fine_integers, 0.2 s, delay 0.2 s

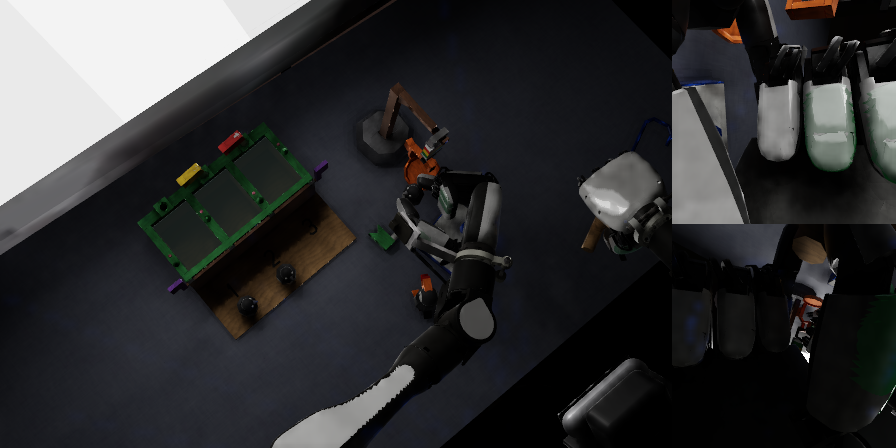R 240 -288 90, 5 25 -97, -96 28 3, 19, tips 30 95 69, 32 49 73, 19 75 5, 35 73 -7, 50 72 -24. L 442 -105 81, 62 14 -77, 22 -98 0, 27, tips 39 -104 66, 38 -52 69, 19 -76 8, 34 -74 -5, 46 -74 -24. Camera 274 178 1218, 17 -14 -97, -62 -78 0
24034,-28802,8973,-17581,23624,2542,1930,2951,9522,6871,3178,4939,7331,1931,7542,500,3528,7298,-721,4973,7215,-2410,44242,-10474,8085,-28697,-3217,-10384,2703,3854,-10427,6590,3781,-5153,6857,1918,-7595,811,3404,-7351,-540,4576,-7368,-2413

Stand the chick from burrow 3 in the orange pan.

24030,-28785,8966,-17600,23599,2552,0,3014,9572,6848,3178,4950,7328,1931,7542,500,3528,7298,-721,4975,7216,-2408,45493,-12559,8093,-28700,-3223,-10422,0,3855,-10426,6588,3781,-5149,6858,1918,-7595,811,3403,-7352,-540,4576,-7368,-2413
